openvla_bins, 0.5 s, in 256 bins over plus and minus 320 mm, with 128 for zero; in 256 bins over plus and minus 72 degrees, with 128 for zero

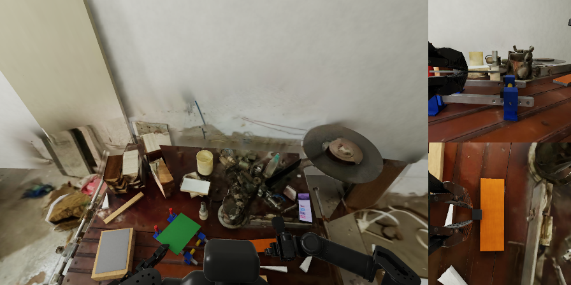R 284 539 1079, -2 52 86, 100 -4 5, 25. L -225 494 1047, 53 -43 73, -14 80 58, 4. Camera 1226, 1 -68 -74

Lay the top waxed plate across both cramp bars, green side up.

128 128 128 128 128 128 68 128 128 129 128 128 128 0
